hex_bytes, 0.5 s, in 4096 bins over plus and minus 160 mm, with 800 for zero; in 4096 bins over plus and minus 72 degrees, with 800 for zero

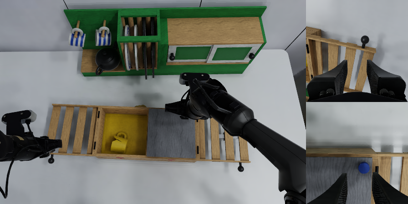R 113 684 220, -1 98 18, 100 2 -3, 28. L -307 677 110, 12 98 15, -98 14 -13, 32. Camera 799, 0 94 35, 100 0 0

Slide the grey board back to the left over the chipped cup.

80A801806800800800B809228227FC7BB7FB8A2AAF
